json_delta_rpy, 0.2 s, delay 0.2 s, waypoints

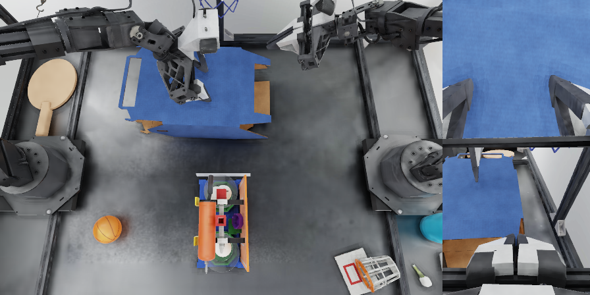R 287 -116 164, 11 85 -51, 99 -12 2, 0. L 184 39 161, 4 -49 -87, -100 -8 0, 69. Camera -127 0 688, 29 1 -96, 0 -100 -1

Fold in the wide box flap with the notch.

{"right": {"position": {"x": 0.0, "y": -0.4, "z": 0.2}, "rotation": {"roll": 0.3, "pitch": 0.1, "yaw": -0.3}}, "left": {"position": {"x": 1.0, "y": 0.2, "z": -13.8}, "rotation": {"roll": -0.2, "pitch": 0.1, "yaw": 0.3}, "grip": 0.87}}
